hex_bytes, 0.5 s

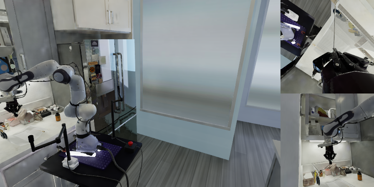R -1024 577 1209, 9 100 -2, -98 9 -18, 3. Camera 826, 0 31 95, 100 0 0

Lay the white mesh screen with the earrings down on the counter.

5276199258188037F8FEF
